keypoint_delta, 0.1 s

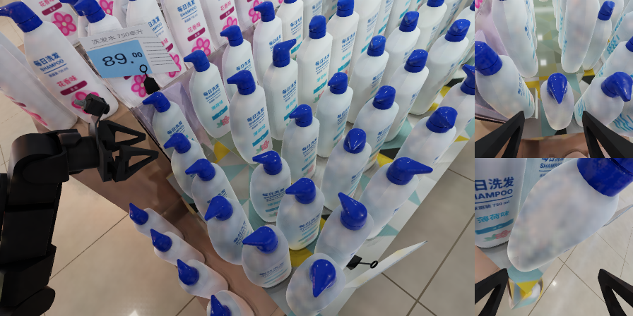R 22 463 -7, 37 60 71, 91 -39 -14, 99. L -261 336 297, 64 59 49, 60 0 -80, 63. Camera 597, -17 80 57, 98 21 0

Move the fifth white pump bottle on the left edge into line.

L505496511502501494498501502
